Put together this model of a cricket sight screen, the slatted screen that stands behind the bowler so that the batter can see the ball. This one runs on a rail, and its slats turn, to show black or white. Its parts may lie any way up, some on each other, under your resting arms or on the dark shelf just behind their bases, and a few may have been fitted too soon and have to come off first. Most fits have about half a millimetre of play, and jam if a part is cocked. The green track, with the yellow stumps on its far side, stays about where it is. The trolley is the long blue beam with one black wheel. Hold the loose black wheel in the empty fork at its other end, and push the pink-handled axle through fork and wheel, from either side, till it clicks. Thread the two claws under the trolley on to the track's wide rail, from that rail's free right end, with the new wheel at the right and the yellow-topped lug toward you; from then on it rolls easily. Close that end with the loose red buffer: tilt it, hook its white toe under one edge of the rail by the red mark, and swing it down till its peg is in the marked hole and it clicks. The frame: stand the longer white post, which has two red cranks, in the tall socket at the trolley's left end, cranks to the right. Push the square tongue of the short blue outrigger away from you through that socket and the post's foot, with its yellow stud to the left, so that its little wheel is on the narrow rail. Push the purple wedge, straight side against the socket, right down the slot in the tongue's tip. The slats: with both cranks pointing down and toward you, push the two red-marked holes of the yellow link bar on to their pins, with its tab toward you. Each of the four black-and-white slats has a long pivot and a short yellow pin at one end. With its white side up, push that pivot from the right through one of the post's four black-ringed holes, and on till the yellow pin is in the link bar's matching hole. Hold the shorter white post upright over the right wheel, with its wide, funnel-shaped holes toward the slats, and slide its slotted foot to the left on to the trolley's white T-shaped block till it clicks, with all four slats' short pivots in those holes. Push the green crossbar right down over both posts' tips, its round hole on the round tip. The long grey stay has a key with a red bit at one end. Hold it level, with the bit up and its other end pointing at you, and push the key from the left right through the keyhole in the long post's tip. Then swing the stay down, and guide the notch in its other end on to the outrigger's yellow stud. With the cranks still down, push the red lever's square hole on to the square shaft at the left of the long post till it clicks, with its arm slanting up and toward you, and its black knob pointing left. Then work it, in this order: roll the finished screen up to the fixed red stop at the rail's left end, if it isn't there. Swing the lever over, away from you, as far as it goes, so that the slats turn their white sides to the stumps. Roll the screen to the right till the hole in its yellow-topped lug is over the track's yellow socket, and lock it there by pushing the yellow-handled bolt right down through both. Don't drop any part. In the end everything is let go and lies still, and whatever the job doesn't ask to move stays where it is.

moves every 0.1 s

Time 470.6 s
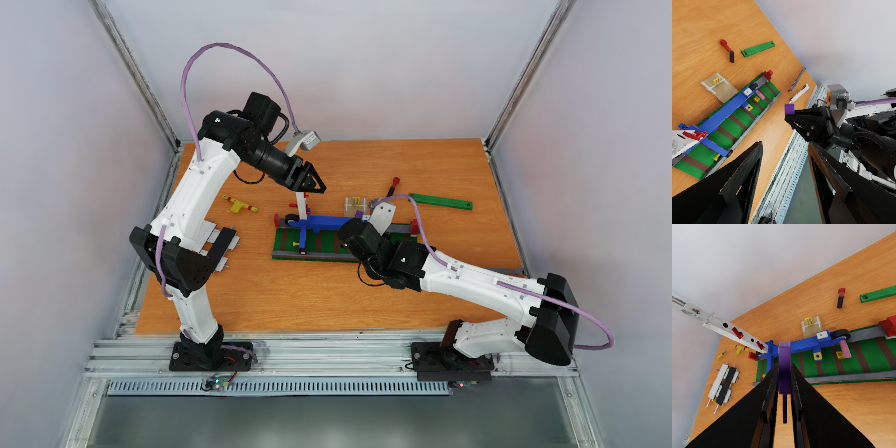C559 R513680361481551584589546493010 L493656369576565496546443432047

R495507500 L538519495488512494500
R495507500 L532518495489510495500
R495508500 L527520495490509495500
R495507500 L520516495492507495500
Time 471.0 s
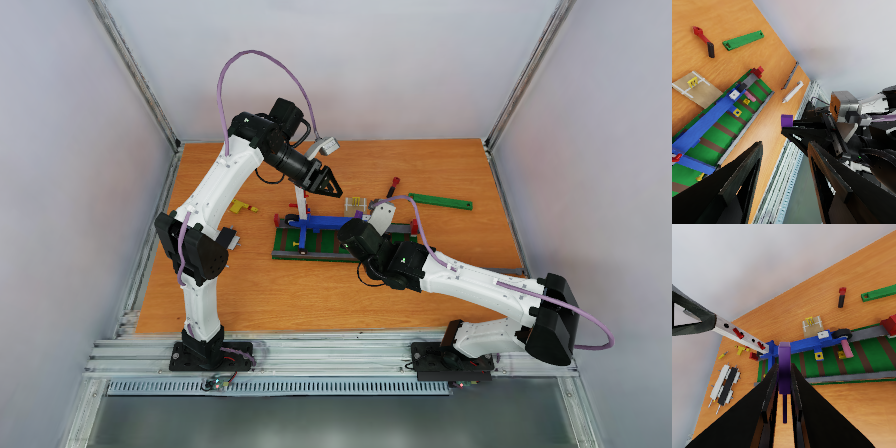C559 R513680361480550584588547493010 L502662370577563486539437433047

R496506500 L518514495493507495500
R497505501 L518516494492507496500
R498504501 L516517493492506497500
R499504500 L511515492492505498500
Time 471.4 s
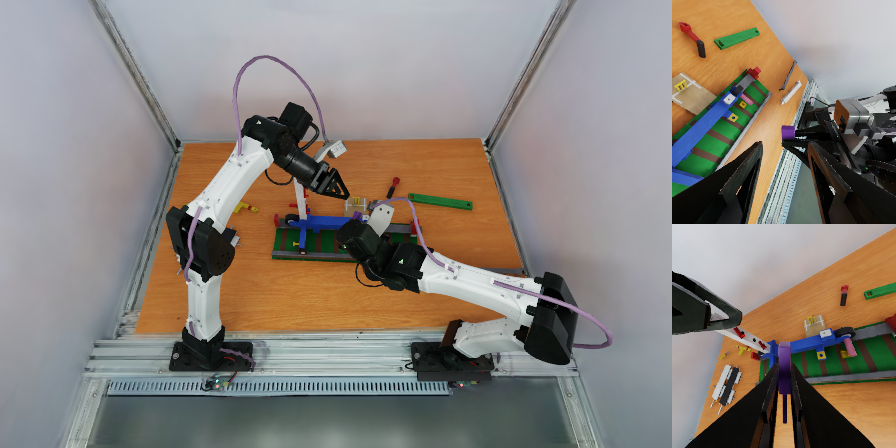C559 R512681361480550584587548493010 L506666371577561482536435433047

R500503500 L507511491493505498500
L505512489493504498500
L504515489492504499500
L504517488492504499500
